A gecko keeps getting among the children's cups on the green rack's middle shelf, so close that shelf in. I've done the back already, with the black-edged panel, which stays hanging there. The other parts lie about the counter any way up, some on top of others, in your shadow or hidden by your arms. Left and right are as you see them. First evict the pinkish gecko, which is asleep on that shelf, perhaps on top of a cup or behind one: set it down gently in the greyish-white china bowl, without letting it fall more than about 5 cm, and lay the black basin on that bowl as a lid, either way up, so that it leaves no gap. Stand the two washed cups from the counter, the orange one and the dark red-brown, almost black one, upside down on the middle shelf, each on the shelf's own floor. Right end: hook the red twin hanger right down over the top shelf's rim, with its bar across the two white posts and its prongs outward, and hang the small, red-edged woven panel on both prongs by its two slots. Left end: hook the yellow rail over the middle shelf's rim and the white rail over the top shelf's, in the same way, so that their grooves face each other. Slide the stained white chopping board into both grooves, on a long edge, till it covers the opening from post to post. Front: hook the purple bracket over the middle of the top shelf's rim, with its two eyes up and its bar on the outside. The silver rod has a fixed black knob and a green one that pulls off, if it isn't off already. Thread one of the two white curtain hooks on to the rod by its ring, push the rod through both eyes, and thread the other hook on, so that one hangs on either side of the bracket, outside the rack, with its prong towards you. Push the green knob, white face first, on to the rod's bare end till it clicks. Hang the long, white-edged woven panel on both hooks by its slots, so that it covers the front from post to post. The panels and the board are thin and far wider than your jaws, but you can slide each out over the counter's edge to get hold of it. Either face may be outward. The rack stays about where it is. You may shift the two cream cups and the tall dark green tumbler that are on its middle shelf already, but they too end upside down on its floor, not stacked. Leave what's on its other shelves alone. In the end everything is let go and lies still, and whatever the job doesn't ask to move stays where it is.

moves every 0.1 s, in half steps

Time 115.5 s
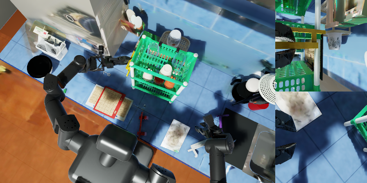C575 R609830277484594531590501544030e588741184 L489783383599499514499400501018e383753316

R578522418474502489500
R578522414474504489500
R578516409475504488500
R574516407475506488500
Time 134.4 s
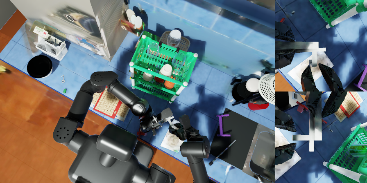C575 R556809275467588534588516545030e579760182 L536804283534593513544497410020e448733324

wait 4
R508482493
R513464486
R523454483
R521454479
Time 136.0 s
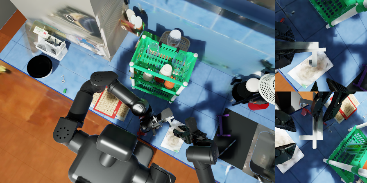C575 R561796271467588534588516545030e583750179 L537804283534593513544496410020e446733324

hold
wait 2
R514510501496486497500 L487502521498504488490
R529518502492472493500 L473502542494508473490
R553534496481460486500 L440504570487510464490
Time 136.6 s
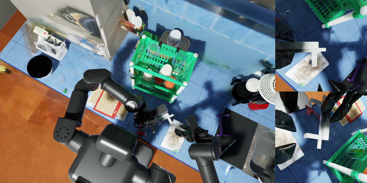C575 R564799271465590526581515556030e586742179 L534804289548587508538487408020e434735327

R559534499480456484500 L424500577482512455490
R555520500487470484500e518466533 L444504556491504475490
R554518507487462484500 L438502546488504479490
R559526511484450484500 L431488552482512464490
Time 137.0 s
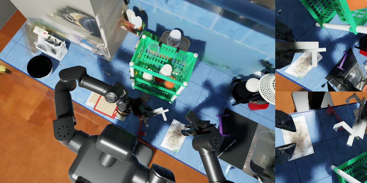C575 R575805270471595504563516576030e590736187 L522802299569572494524469408020e401737327

R557534516482448485500 L401492585481506465490
R560532517482448485500 L401488573478506469490e350498427
R560534517483446486500 L404484571477504471490e382494428
R562534516483446486500 L403484572477504474490
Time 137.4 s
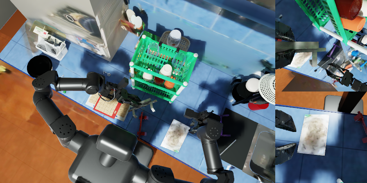C575 R589812271485597482530522593030e590743199 L503798313583551478507450414020e372736314

R561534514482448485500 L404478569478504476490
R559532515482448485500e501500564 L404476571476502477490
R559532515482448485500e501492564 L406474570475500480490
R567528518483446482500 L405474568474500482490
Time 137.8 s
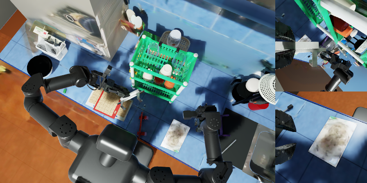C575 R602820273507594467496534594030e590745210 L485790325589530466493435425020e363733307

R564530517481446483500 L410466568472498483490
R561532514480448484500 L412464569472496486490
R561532514481448483500 L418458571471494489490
R560532517482446485500e492488555 L424450577469494490490
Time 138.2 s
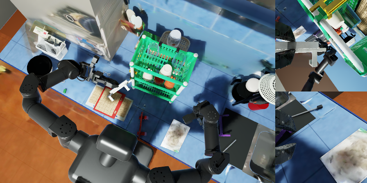C575 R616827275532587462465548580030e587746221 L467782337592511462486420441020e362732306

R559532515481446486500e491486553 L438440582465490490490
R566526516480446481500 L452434586463484491490
R562530516481446483500 L474430590463480495490
R560532513480446484500 L495428594462476498490
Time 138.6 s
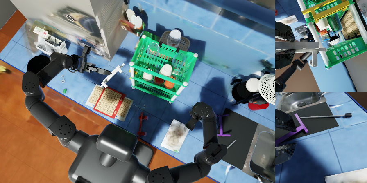C575 R630834277557576468444564553030e585745230 L459768354596497472487407465020e366732309

R560530513480446484500 L527430590466472501490e526512522
R558532514481446483500 L547438586467470502490e524514519
R560532513481446483500 L564446574470472500490
R559534511480446484500 L573460567475472505490
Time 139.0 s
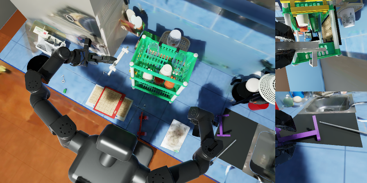C575 R643841280575564485439576520030e583747233 L470756371600495495494401486020e370734313

R543524511484458488500 L583462559478474505490
R526518506489470492500 L587468555481474506490
R513506507495486496500 L572478535487482505490
R504500500 L552484519492490502490
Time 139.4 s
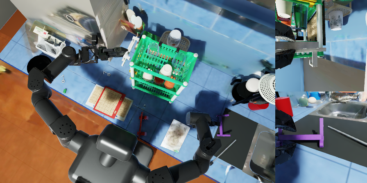C575 R648844281580560495440580504030e583747232 L486750382599499512499400497020e372734315

R500498504 L525494512496494502490
R500498504 L509498500
hold
hold
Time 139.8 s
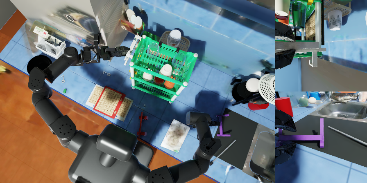C575 R649844281580560495440580504030e583747233 L488749382599499514499400498020e373734315

hold
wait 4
L510502497
L520502491
L528504485
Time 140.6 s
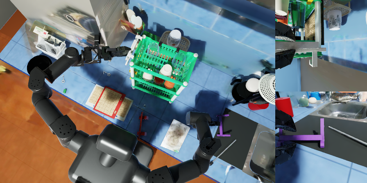C575 R648843281580560495440580504030e583747233 L490749382599499514500400498020e373734315

L529506482
L520512487
L513516491
L506520494
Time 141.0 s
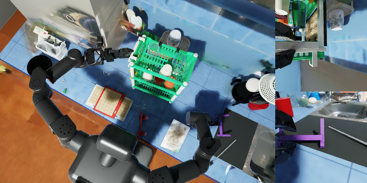C575 R648843281580560495440580504030e583747233 L494751380599499514499400498020e373735315

L503522496
L501522497
L502522499
L502516499
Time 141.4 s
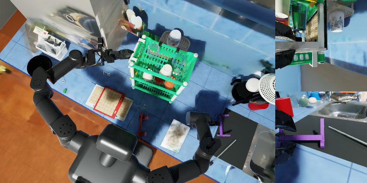C575 R648843281580560495440580504030e583747233 L494754380599499514499400498020e374736315

L501508497
L501504497
L501504497
L501504497
L501504497
L501504497
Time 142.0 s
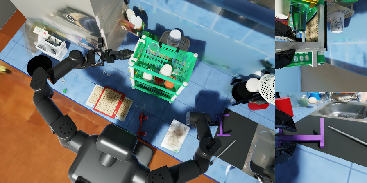C575 R648843281580560495440580504030e583747233 L494755380599499514500400498020e374736316

hold
L502502499502500499514
L502500499502500499514
L502500499500500500512
L500500500500500500506
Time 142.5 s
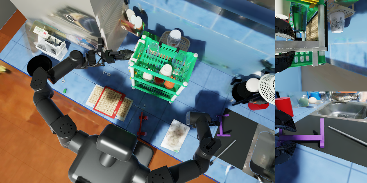C575 R648843281580560495440580504030e583747233 L494755379599499514499400498031e374736315

hold
hold
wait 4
L484500500
L469500497
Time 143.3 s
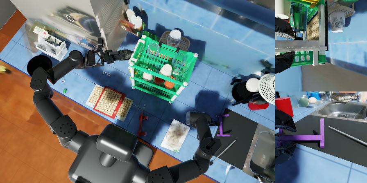C575 R648843281580560495440580504030e583747233 L492755379599499514499400498033e373736315

L450502496
L442502491
L443502493
L449502494
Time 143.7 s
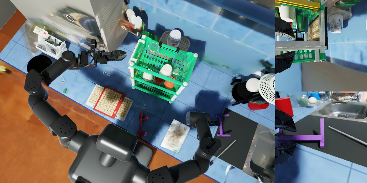C575 R648843281580560495440580504030e583747233 L483754378599499514499400497033e368734311

L470502496
L488504500
hold
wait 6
R518516499
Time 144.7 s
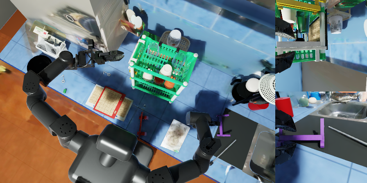C575 R649844282580560495440580504030e583747233 L479755378599499514499400498033e366733310

R537530500
R541534496
R536532494
R528526493
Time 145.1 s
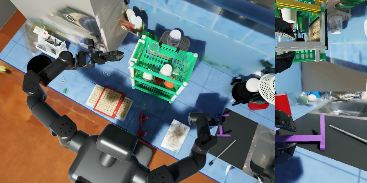C575 R657849282580560495440580504030e579751237 L479755378599499514499400498033e366733310

R522522495
R511514496
R501508497
R498504496
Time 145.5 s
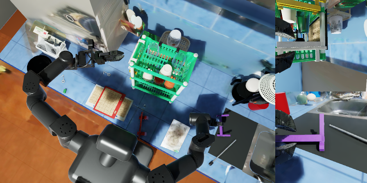C575 R659851281580560495440580504030e577753239 L479755378599499514499400498033e366733310

R498504496
R498504496
R500502496
hold
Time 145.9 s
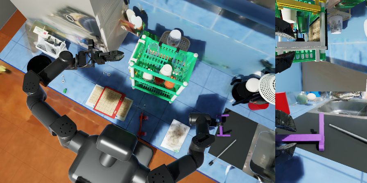C575 R659852281580560495440580504030e577753239 L479755378599499514499400498033e366733310

R500502500500498500469
R500502500500498500469
R499500498500500500479
R499500498500500500483
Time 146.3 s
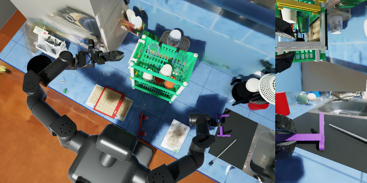C575 R659852281580560495440580504018e578753239 L479755378599499514499400498033e366733310

R500500500500500500483
R501500502500500500483
hold
hold
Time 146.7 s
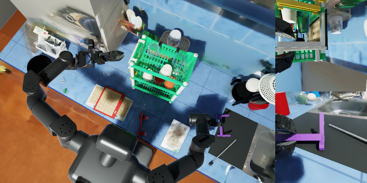C575 R659852281580560495440580504018e578752238 L479755378599499514499400498033e366733310

R498488501
R498476501
R504454503
R506438503
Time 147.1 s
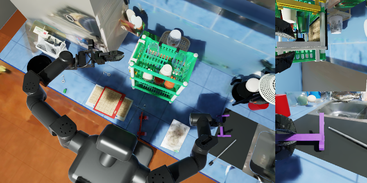C575 R658847280580560495440580503018e581749236 L479755377599499514499400498033e366733310

R507436505
R507442505
R505466504
R505484504
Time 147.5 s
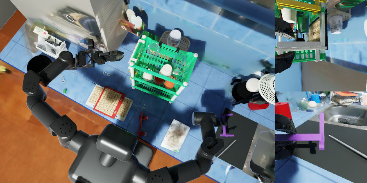C575 R659839281580560495440580503018e584744233 L479755377599499514499400498033e366733310

R502496504
R502496504
R501496502
R501496502
R501496502
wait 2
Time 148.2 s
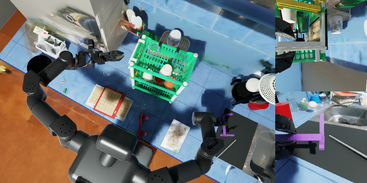C575 R659838281580560495440580504018e585743233 L479755377599499514499400498033e366733310

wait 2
R482482510505504502490
R466464521512506500490
R446440534520508503490
R430430534525510504490
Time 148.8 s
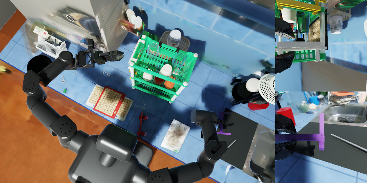C575 R650829285579561497440579515018e587740229 L479755377599499514499400498033e366733310

R425422537530510504490
R422424532531508506490
R421426527532508508490
R420426524533508509490
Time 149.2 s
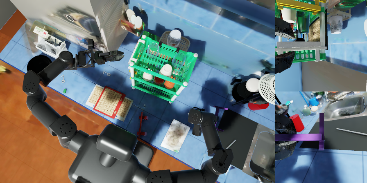C575 R634814291577564505439570536018e591736219 L479755377599499514499400498033e366733310

R416428521534506511490
R416430517534504511490e508496445
R414432513536504512490e507498446
R410438511536506515490
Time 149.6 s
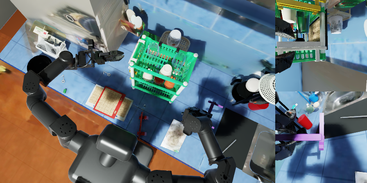C575 R616798296572567519436553555018e593733209 L479755377599499514499400498033e366733310

R409438509536504516490
R408436512538502515490
R406438508539504517490
R405438509539504522490
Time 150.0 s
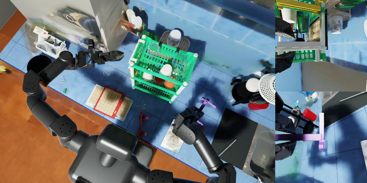C575 R597785299564568536433526569018e593731200 L479755377599499514499400498033e366733310

R406440511540502523490
R407440513542502522490
R404442512546502525490
R401442516547502527490
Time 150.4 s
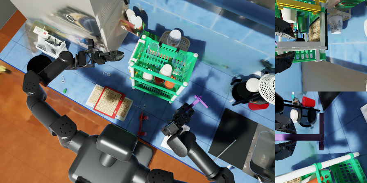C575 R580773302555563554433495574018e593730196 L479755377599499514499400498033e366733310

R402446517546502529490
R398448522545502532490
R399452524546500534490
R399456528546500534490e480588555
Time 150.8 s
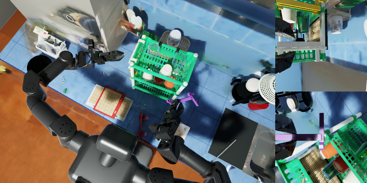C575 R560757308545548576442451565018e591739202 L479755377599499514499400498033e366733310

R405464527543502536490e467608569
R404468533545502539490
R411468538545502539490
R413474541543502540490
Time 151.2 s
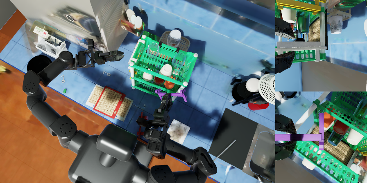C575 R544746315538528588461419543018e581760216 L479755377599499514499400498033e366733310

R418472545543502540490
R420474549541502541490e374620554
R425472551541504541490e355614544
R432478551540508544490
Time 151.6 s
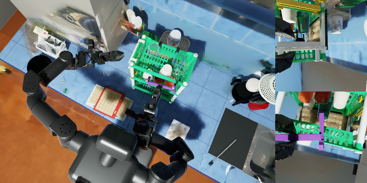C575 R530738325536508593486402513018e559780228 L479755377599499514499400498033e366733310

R448484542532506533490
R458492532520502523490
R479498516509500511490
R489502504
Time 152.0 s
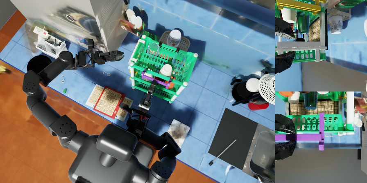C575 R524736330538501593500400501018e545786233 L479755377599499514499400498033e366733310

R496502500
R497502499
hold
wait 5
R504502511504500500490
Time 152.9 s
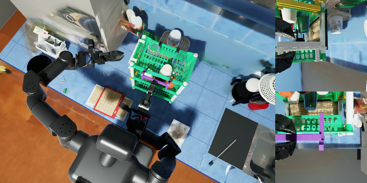C575 R523736331537500593500400500018e545786233 L479755377599499514499400498033e366733310

R511506524508498498490
R511514524504498495490
R512512518
R506514511
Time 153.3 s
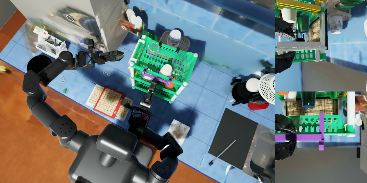C575 R525738335536497593499400497018e548785233 L479755377599499514499400498033e366733310

R505514504e515494498
R501520502e514494497
R501518502
R501514502
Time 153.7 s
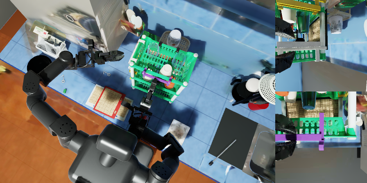C575 R525740335537495593498400496018e549784233 L479755377599499514499400498033e366733310

R501512502
R501512502
R499512503
R499512503
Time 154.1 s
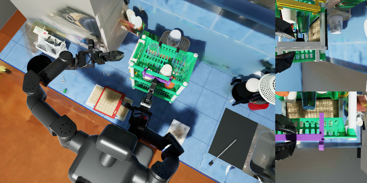C575 R526740335537496593498400496018e549784232 L479755377599499514499400498033e366733310

R498510501
R498508501
R498506501
R498506501
R498506501
R498506501
R498506501
R498506501
R498506501
R498506501
R498506501
R498506501500498500514
R498506501500498500514
